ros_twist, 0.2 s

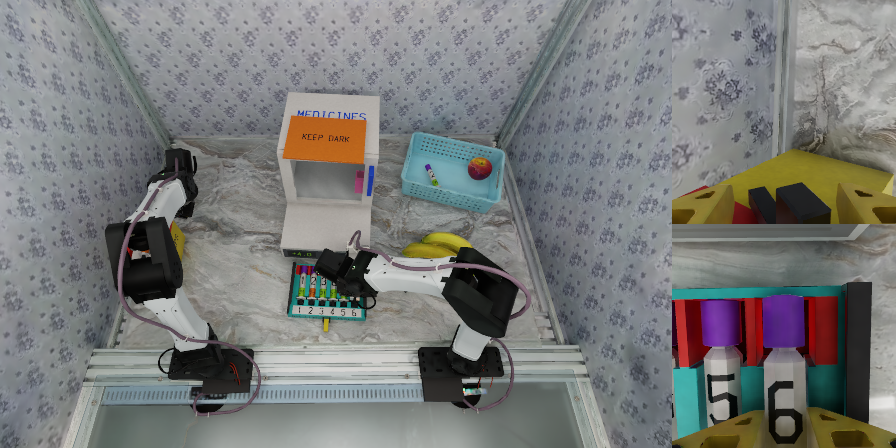R 194 -52 44, 32 -2 -95, -6 -100 0, 15. L 390 466 122, 23 60 -76, 6 -79 -61, 42. Camera -161 -1 978, 50 0 -86, -1 -100 0

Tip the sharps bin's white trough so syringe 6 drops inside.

right_twist: {linear: {x: 0.002, y: 0.003, z: -0.008}, angular: {x: -0.02, y: 0.00, z: 0.03}}
right_gripper: {position: 0.000}
left_twist: {linear: {x: -0.009, y: 0.032, z: 0.053}, angular: {x: -0.29, y: 0.01, z: 0.01}}
left_gripper: {position: 0.038}
